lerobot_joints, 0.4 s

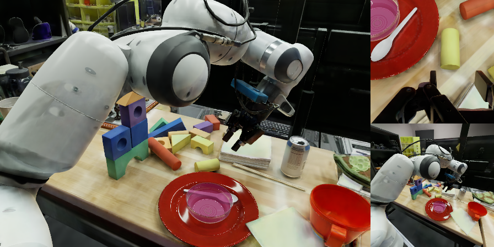R joints -18 43 -3 -66 13 73 18, 572 -142 92, -48 37 -79, 63 78 -1, 54. Camera -79 -352 522, 76 44 -48, 51 -86 2
{"j1.pos": -17.9, "j2.pos": 42.9, "j3.pos": -2.7, "j4.pos": -65.8, "j5.pos": 13.4, "j6.pos": 73.3, "j7.pos": 17.8, "grip.pos": 61}

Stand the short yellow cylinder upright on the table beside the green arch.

{"j1.pos": -18.8, "j2.pos": 43.5, "j3.pos": -2.6, "j4.pos": -66.7, "j5.pos": 15.6, "j6.pos": 72.9, "j7.pos": 19.1, "grip.pos": 62}
